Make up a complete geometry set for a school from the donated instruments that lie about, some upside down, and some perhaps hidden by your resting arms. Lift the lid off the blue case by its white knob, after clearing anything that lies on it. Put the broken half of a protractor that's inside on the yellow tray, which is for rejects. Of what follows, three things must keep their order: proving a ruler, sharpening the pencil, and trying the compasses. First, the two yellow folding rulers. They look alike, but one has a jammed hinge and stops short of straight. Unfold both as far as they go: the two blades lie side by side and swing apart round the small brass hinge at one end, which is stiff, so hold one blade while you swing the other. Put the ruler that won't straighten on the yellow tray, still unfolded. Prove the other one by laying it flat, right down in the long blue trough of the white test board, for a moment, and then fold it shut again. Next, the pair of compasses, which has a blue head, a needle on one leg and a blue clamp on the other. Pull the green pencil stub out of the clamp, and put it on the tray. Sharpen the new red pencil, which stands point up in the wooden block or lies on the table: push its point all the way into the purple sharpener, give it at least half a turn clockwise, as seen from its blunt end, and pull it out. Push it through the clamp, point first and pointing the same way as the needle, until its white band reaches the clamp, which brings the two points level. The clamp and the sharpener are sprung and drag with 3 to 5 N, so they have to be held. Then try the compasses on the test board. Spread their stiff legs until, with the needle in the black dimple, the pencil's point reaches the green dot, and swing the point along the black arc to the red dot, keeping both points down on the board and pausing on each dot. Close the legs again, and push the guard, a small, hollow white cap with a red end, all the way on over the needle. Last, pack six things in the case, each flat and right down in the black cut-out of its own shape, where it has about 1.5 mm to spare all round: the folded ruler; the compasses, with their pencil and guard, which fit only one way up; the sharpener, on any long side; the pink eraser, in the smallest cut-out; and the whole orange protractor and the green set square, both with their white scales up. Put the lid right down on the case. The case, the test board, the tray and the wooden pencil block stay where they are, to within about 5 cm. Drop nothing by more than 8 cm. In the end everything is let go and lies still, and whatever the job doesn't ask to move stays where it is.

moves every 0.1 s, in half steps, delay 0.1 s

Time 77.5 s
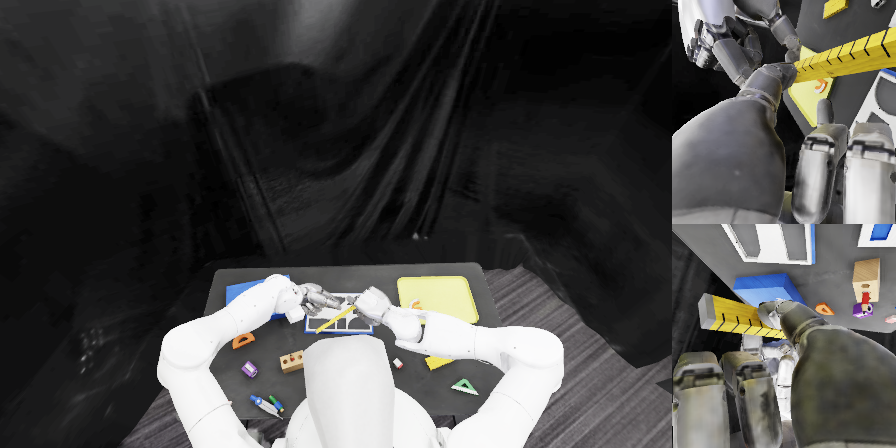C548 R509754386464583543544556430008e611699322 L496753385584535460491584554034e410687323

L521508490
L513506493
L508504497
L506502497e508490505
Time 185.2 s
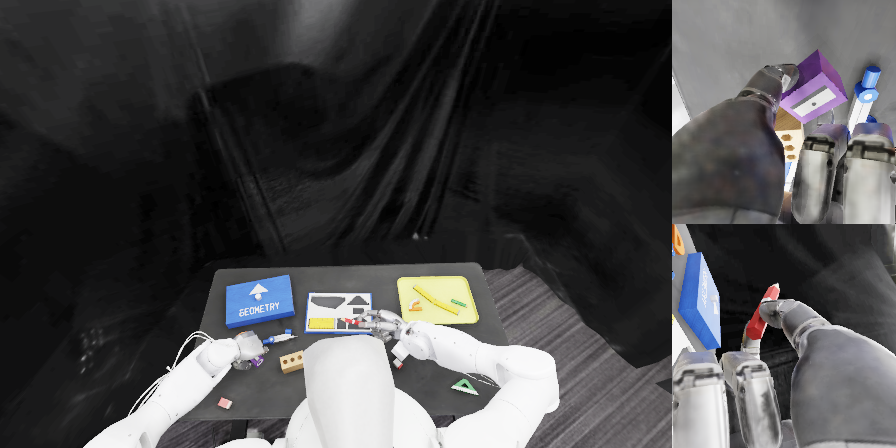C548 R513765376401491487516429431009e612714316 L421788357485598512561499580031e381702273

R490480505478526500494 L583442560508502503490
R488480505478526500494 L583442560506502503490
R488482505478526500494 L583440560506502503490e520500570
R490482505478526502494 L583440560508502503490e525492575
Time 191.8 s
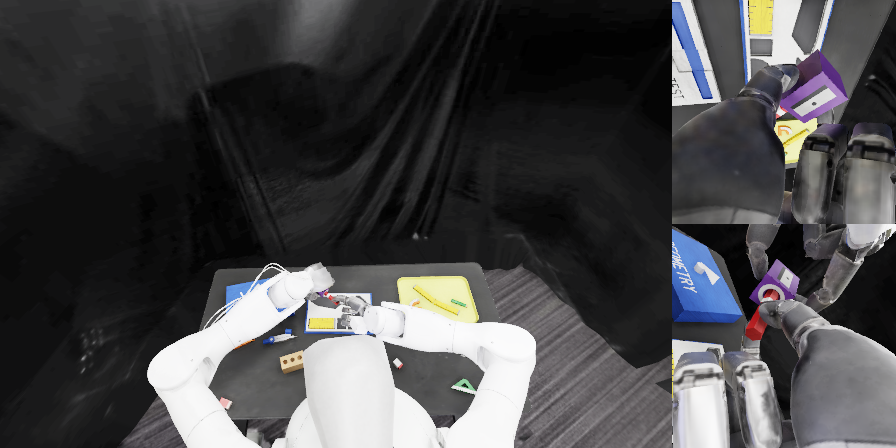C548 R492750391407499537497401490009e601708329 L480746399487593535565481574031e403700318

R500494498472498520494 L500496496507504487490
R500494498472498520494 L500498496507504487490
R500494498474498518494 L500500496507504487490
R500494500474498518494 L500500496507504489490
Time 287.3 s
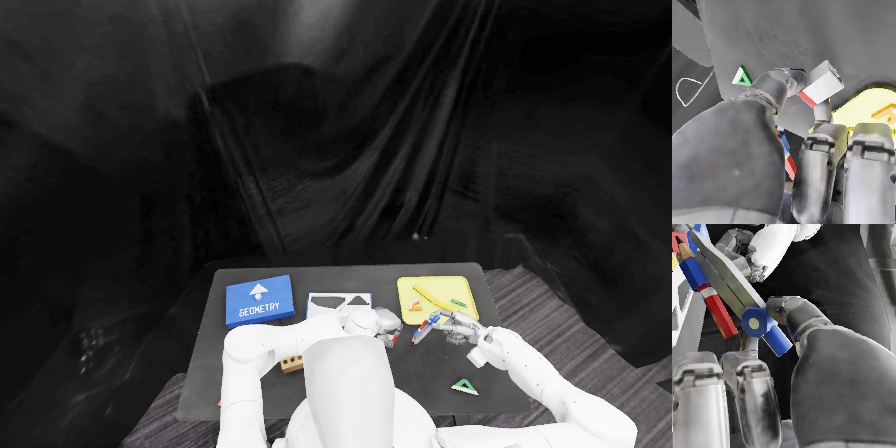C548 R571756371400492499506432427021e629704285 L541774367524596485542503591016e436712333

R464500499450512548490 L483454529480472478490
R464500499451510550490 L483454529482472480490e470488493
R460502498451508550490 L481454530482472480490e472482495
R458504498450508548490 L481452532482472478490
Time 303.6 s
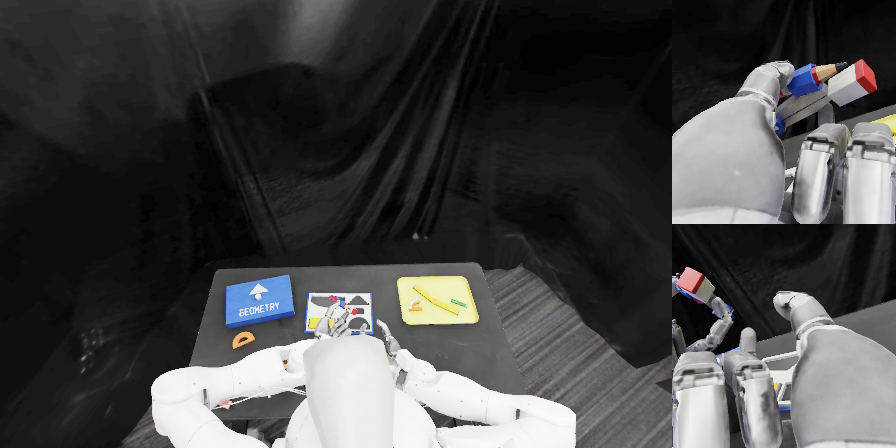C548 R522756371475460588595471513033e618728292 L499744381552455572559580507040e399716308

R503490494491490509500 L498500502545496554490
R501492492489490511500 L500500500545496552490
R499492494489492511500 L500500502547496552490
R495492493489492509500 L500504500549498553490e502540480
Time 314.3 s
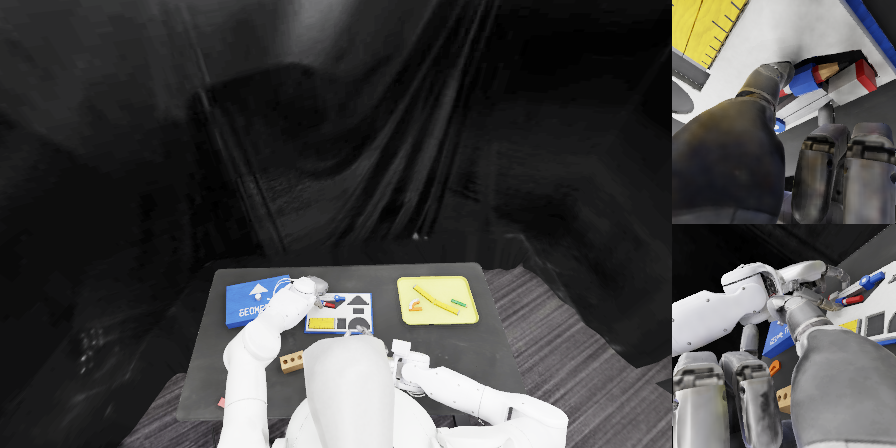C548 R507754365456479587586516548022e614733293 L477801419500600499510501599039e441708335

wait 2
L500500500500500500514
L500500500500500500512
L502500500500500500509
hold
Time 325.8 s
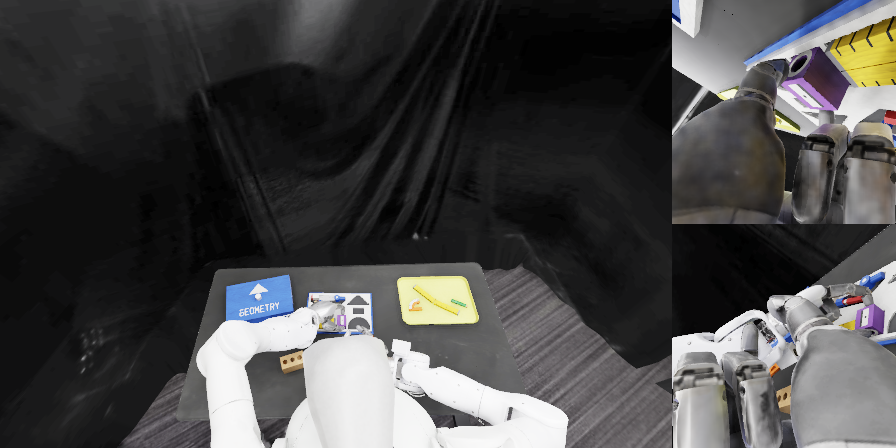C548 R507754365456479587586516548023e614733293 L497798394546589500502499600047e426702332

L472460497500496502500
L447458491498490504500
L409478488497482506500
L381500483497476508500
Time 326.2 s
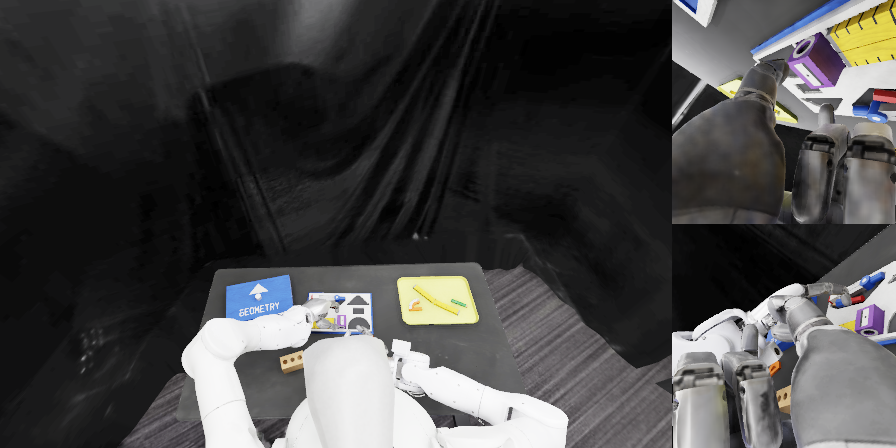C548 R507754365456479587586516548023e614733293 L489791392544590501497500600047e420695330

L373506483497474508500
L375504483497476508500e451470465
L375504481497476508500e457472466
L377504483499476508500
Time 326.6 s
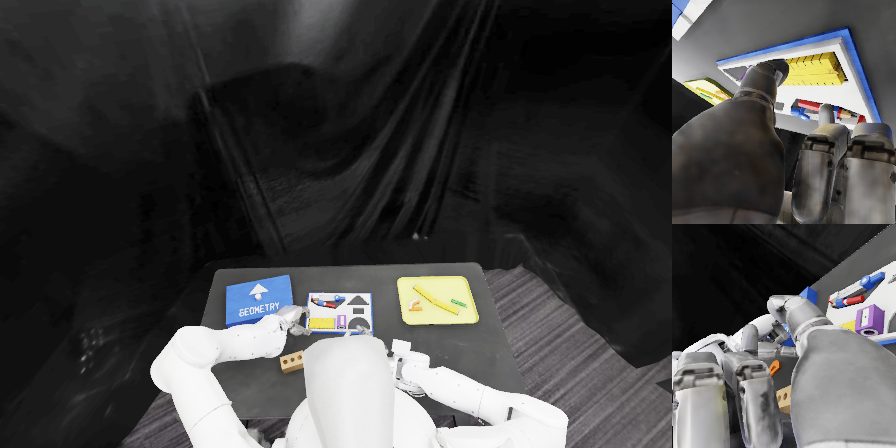C548 R507754365456479587586516548023e614733293 L462792388538592507479502598047e408689322

L375506483497474508500
L375504481497476508500
L375506479497476508500
L375506479497474508500
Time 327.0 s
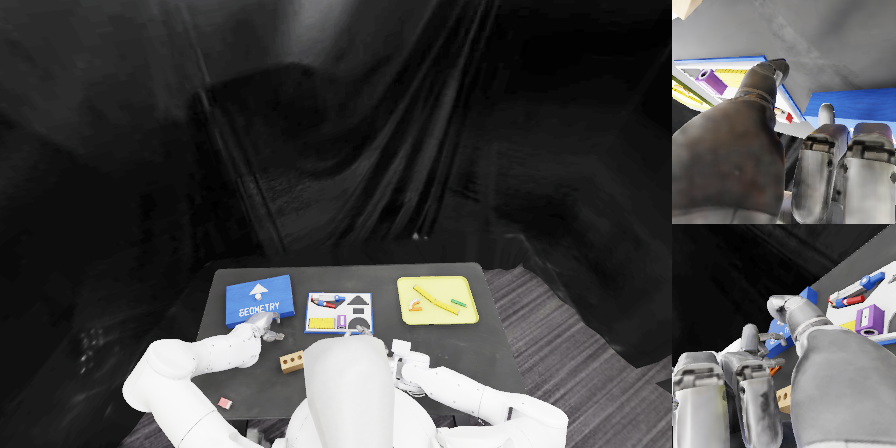C548 R507754365456479587586516548023e614733293 L435793384531594512461501592047e398686313

L375506481497476508500
L375506481497476508500e481492470
L377506479497476508500e484492474
L377504481497476508500
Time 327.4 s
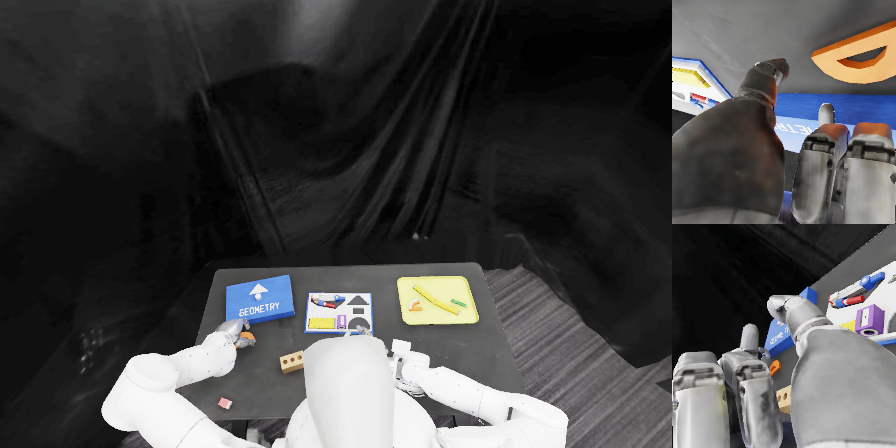C548 R507754365456479587586516548023e614733293 L408795380522596515445500583047e392685305

L431502488498486504500
L486500497
hold
hold
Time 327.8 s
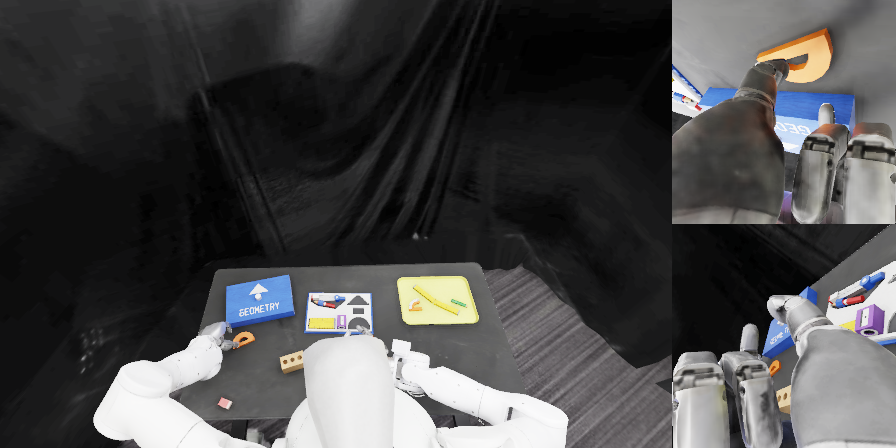C548 R507754365456479587586516548023e614733293 L395795378518597515438499578047e390685302

hold
L506516499498488496500
L510532497497476494500
L508536499498486498500
L506532503
L504524502
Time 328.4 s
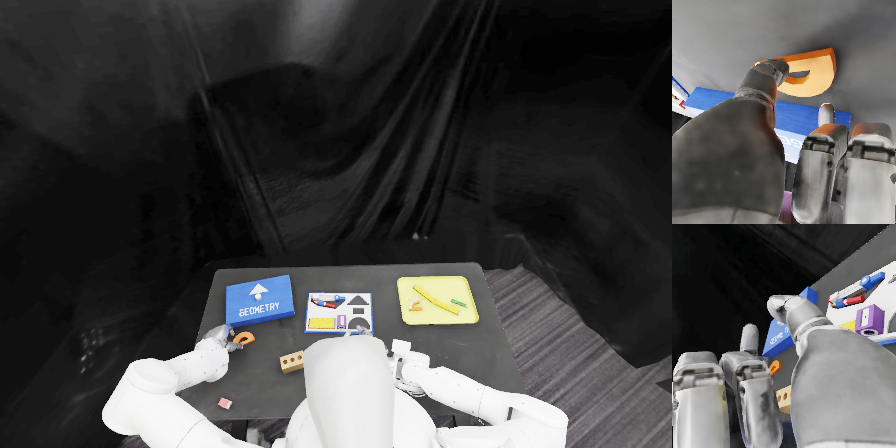C548 R507754365456479587586516548023e614733293 L397801378519597516430502572047e392689304

L504516502
L502510502
L500506502
hold
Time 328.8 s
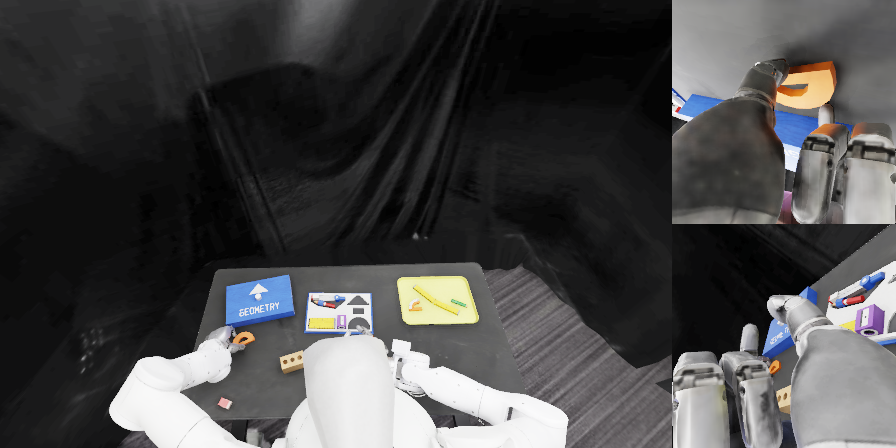C548 R507754365456479587586516548023e614733293 L398804378519597516430502572047e393691306

hold
hold
hold
L500500500500500500460
L500500500500500500460
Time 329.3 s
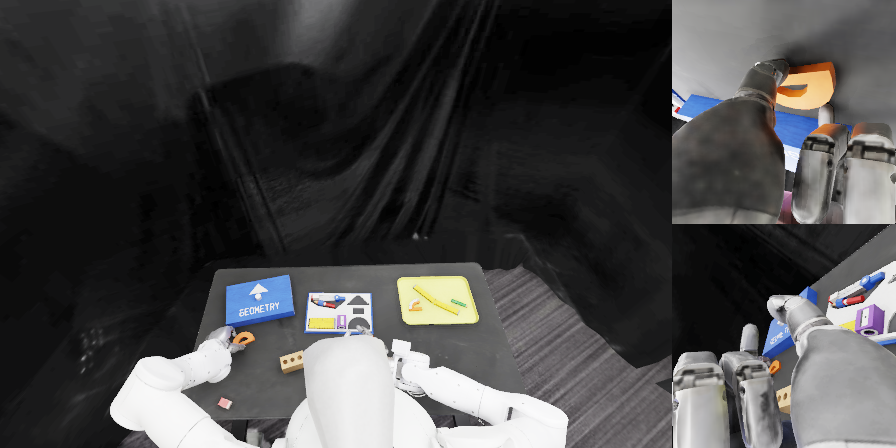C548 R507754365456479587586516548023e614733293 L398804378519597516430502572047e393691306

L500500500500500500460
L500500500500500500460
L500500500500500500460
hold
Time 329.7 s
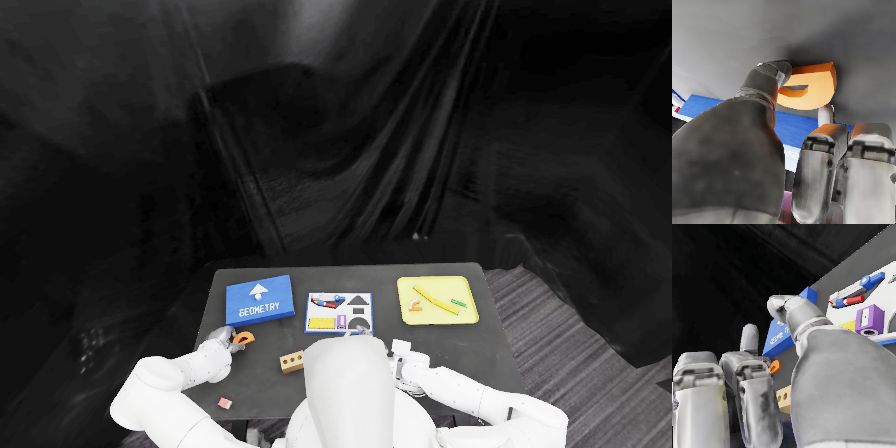C548 R507754365456479587586516548023e614733293 L398804378519597516430502572044e393691306

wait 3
R500504504522504482535 L500484500
R497508508544508462535 L500470500
R497510510548510458516 L522452498495496491490
R495510510548510458500 L545438496491492483490
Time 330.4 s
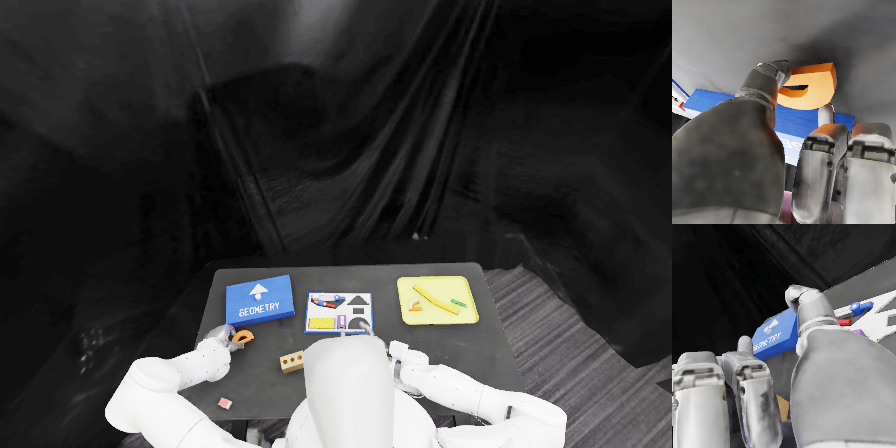C548 R507755366454469583589490545055e614732294 L399800378521597515430504571044e392688304

R495510510548510458500 L577442497487488471490
R497510510548510458500 L603454491480486460490
R497510508548508458500 L611458492480486458490
R495510508548508458500 L611460492480484458490
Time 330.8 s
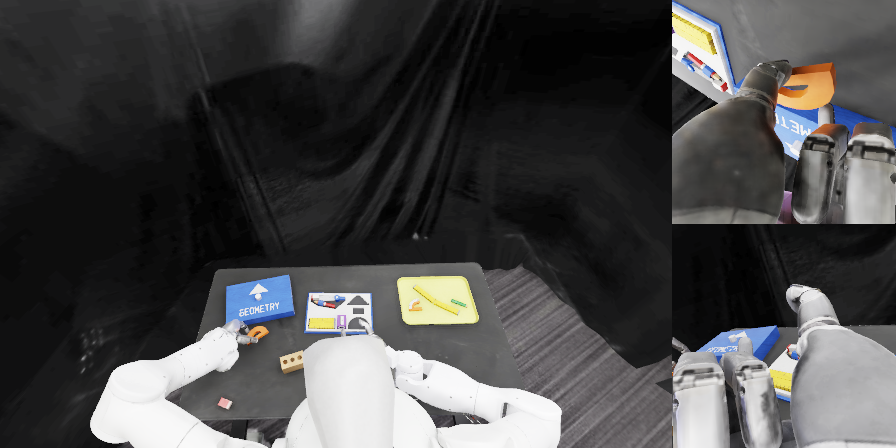C548 R506758368447456573581447526056e613733297 L417789376543590507428530563044e390682300

R495510510548510458500 L611460490478484458490e507488509
R495510510548510458500 L611458490478486458490e511488515
R495510510548510458500 L613458492480486458490
R495510508548508458500 L611460490480486458490
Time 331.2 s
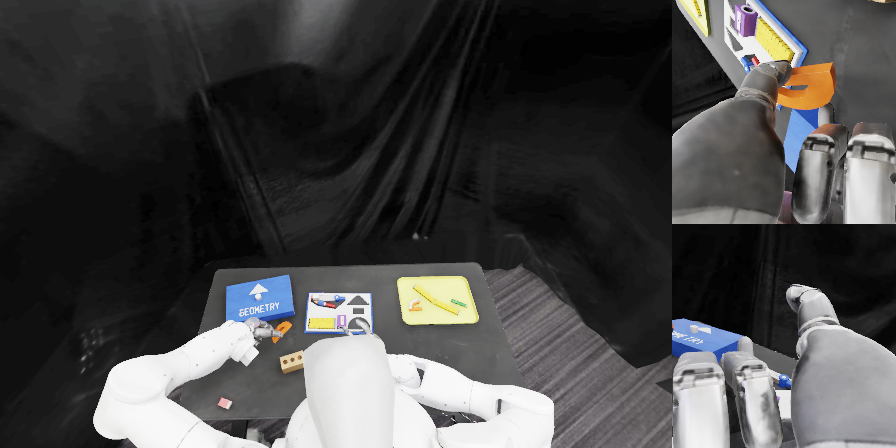C548 R506760370438450561563422500056e611734299 L439780375567575500435558549043e391680301

R495510508548508458500 L612460488478486458490
R497510510548510458500 L614460488478486458490
R497510510548510458500 L612462488478486458490e519504530
R495510510548508458500 L612462488478486458490e521506532
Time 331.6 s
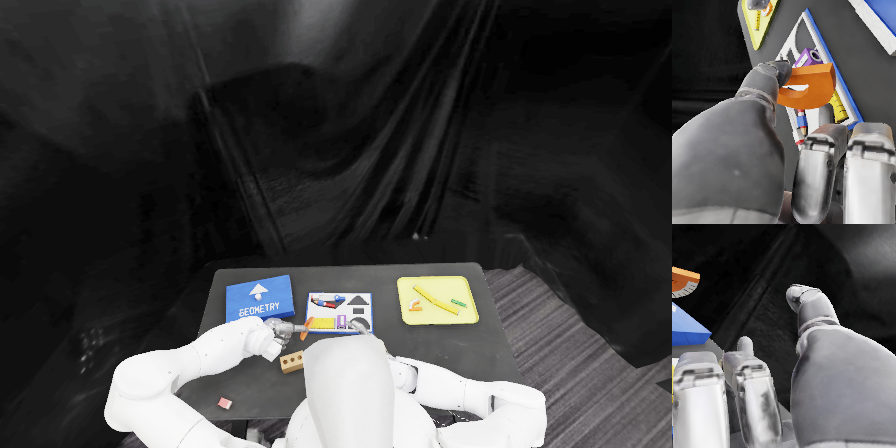C548 R505763373424453545529413460056e608735302 L467770373589545500457586528043e393683305

R495510508548508458500 L613460490480486458490
R495510508550510458500e483524492 L614462488480486458490
R497506506528506476500e487522485 L563480492488492477490
R500504500 L512498497
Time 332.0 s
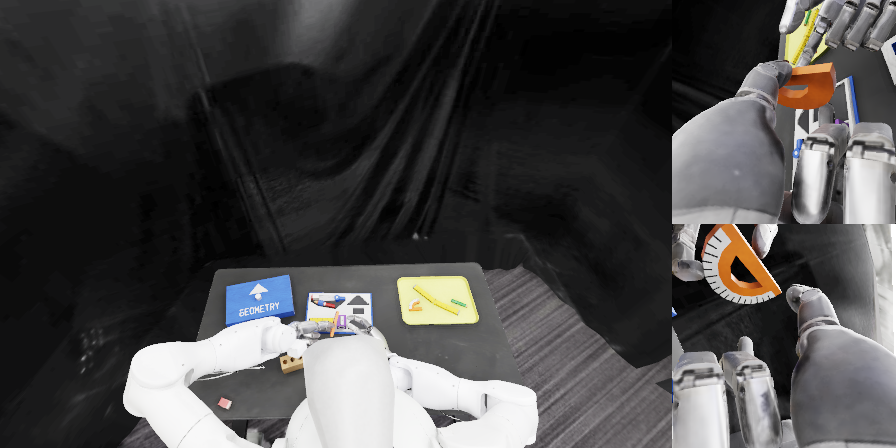C548 R504764375414463536502428431056e604737304 L489762371598517505482598511043e397686311

hold
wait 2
R486494503498500500500
R471488505496502500500
R469486509
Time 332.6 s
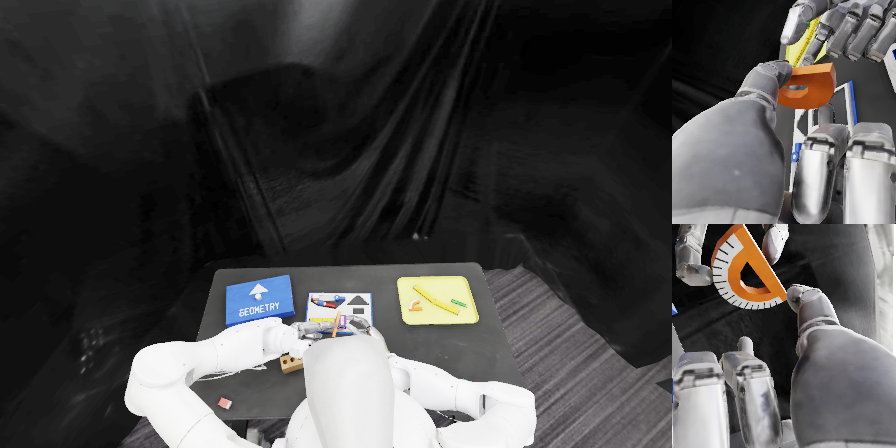C548 R502764375414465537500428431056e603739303 L490762370599516505483598510043e397687312

R471488511e479524492
R479490508e481524484
R486496503
R492498503
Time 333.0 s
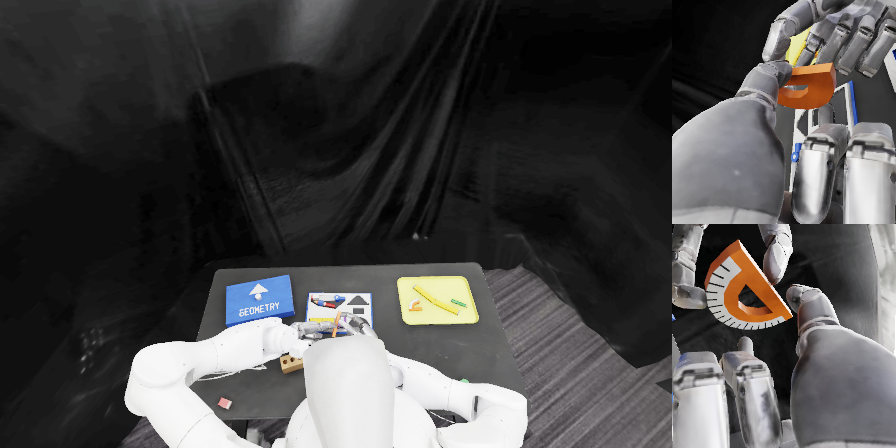C548 R497762377414465537500427431056e599742303 L490762370599516505483598510043e397687312

R496498504
hold
Re497508490
Re497508490
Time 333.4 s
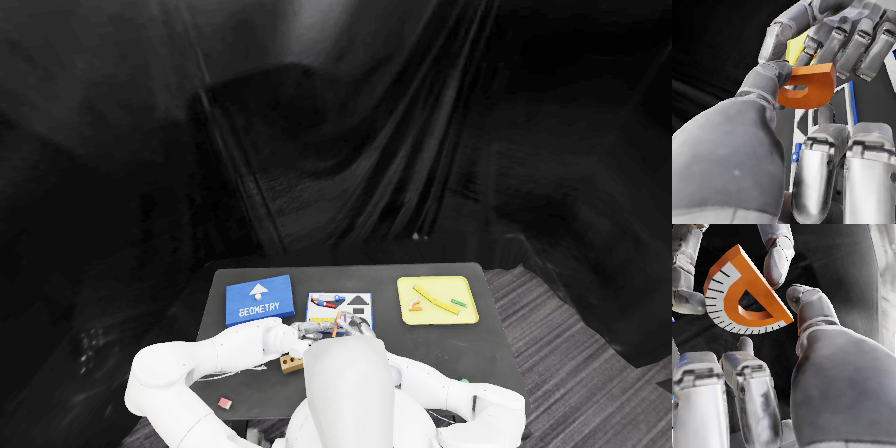C548 R496761377414465537500428431056e599743303 L490762370599516505483598510043e397687312

hold
hold
hold
hold
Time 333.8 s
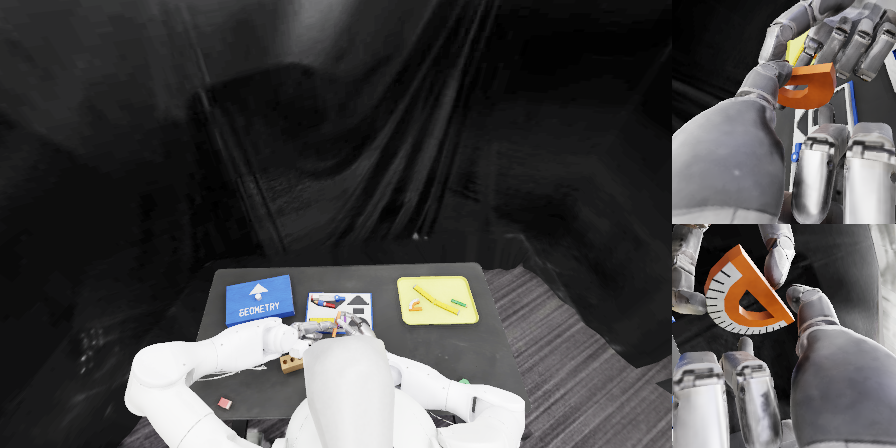C548 R496761377414465537500427431056e598743302 L490762370599516505483598510043e397687312

hold
R500500500500500500460
R500500500500500500460
R500502500500500500466
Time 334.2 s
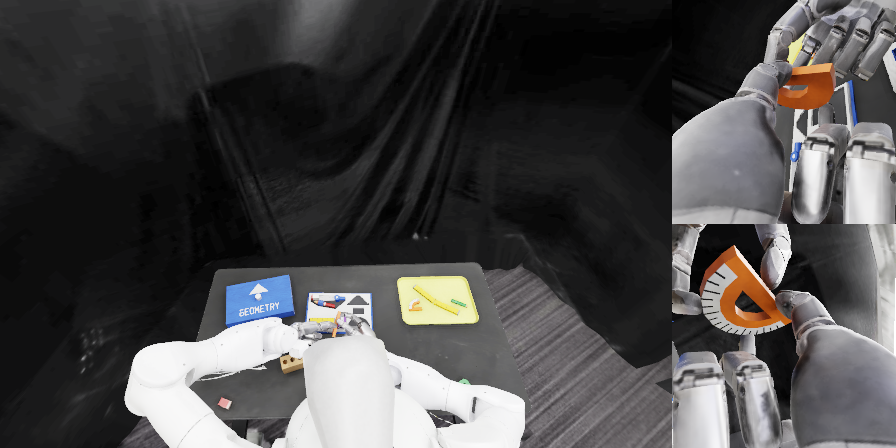C548 R496761377414464537500428431037e598744302 L490762370599516505483598510043e397687312

R500502500500500500466
R500502500500500500466
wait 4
L500498500500500500516
L500498500500500500516
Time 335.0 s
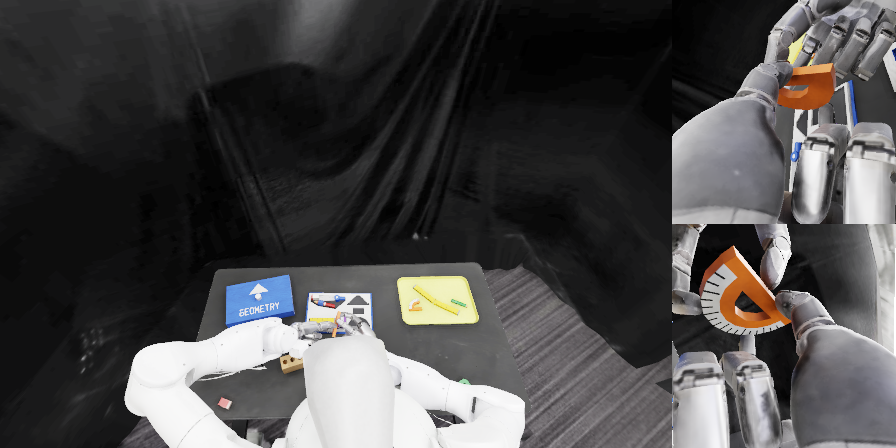C548 R496761377414464537500428431037e598744302 L490762370598516505483598510042e397687312

L500500500500500500513
L500500500
hold
hold
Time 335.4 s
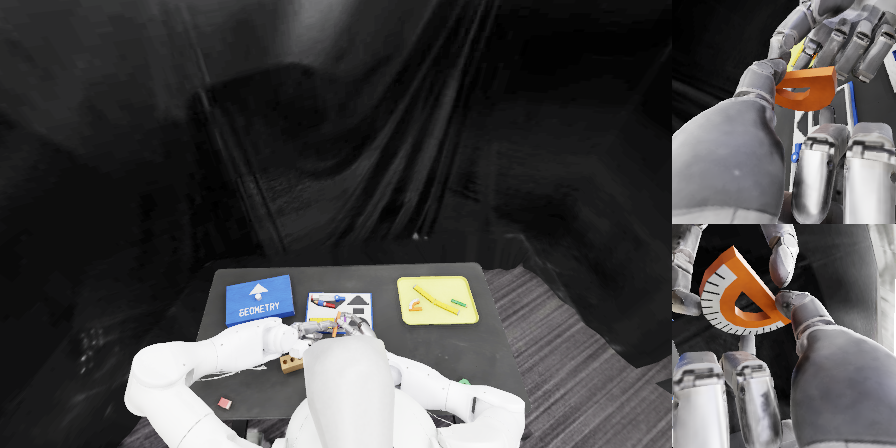C548 R496761377414464537500428431037e598744302 L490762370599516505483598510052e397687311

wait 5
L482498500
L466494499
L458494496
L456494496
R507516509512486475490e515482509 L476498498
